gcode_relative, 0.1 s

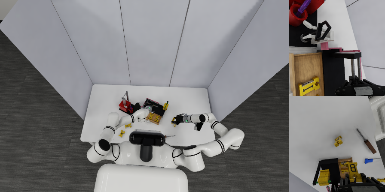R 336 -213 205, 24 47 -85, -89 46 0, 36. L 499 -30 125, 65 -24 -72, 66 -27 70, 8. Camera -151 -2 1458, 48 3 -88, 7 -100 0

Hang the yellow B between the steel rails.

T1 G91 G1 X0.0 Y0.0 Z0.0 A0.0 B0.0 C0.0 S23.9
T2 G91 G1 X-1.8 Y-2.6 Z0.3 A-0.3 B-0.1 C0.0 S0.0
